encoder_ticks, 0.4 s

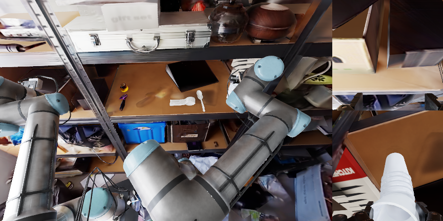R joints 37 -115 108 -124 -66 -27, 459 -465 179, 68 -23 -69, 31 95 -2, 62. L joints 108 -114 107 -110 -100 -163, 380 464 120, 48 -3 -88, -3 -100 2, 88. Camera -129 -66 637, 67 -1 -74, -3 -100 -2
2463,743,3281,636,1297,1741,62,3273,754,3261,799,913,190,88

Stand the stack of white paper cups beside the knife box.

2518,781,3292,570,1241,1800,25,3273,754,3261,799,913,190,88
